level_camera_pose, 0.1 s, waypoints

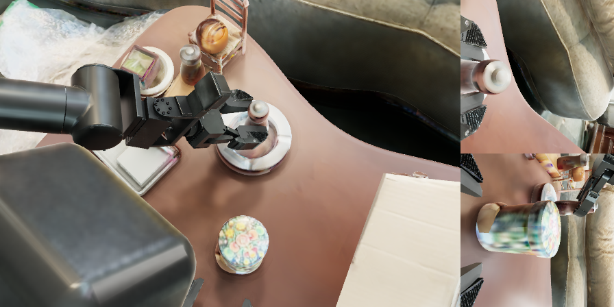R -7 1080 127, 38 34 86, 92 0 -40, 82. L 51 1010 432, 75 59 29, 36 0 -93, 40. Camera 1135, 0 94 34, 100 0 0
R498770282538534586592500460082 L513752358575559529536500407040

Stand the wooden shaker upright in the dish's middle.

R498770282538533586592499460082 L511753359575559529536500407024
